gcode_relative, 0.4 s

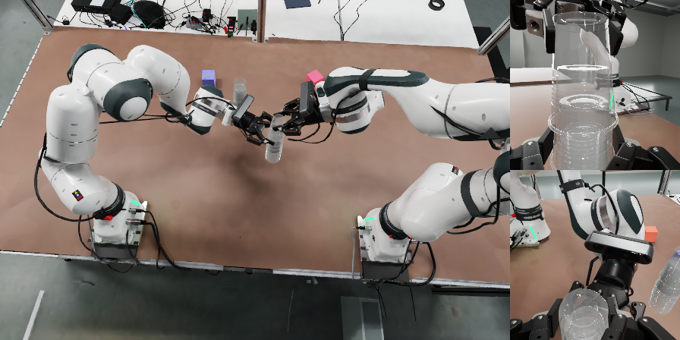R 285 -70 277, 3 84 -55, 100 -4 -1, 54. L 282 -80 181, -42 -90 -6, -91 42 1, 66. Camera -266 -20 1124, 39 1 -92, 7 -100 1

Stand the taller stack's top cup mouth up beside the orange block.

T1 G91 G1 X-7.9 Y-11.8 Z22.1 A2.5 B-1.0 C-0.2 S53.7
T2 G91 G1 X0.0 Y0.0 Z2.1 A0.0 B-0.1 C0.1 S65.8
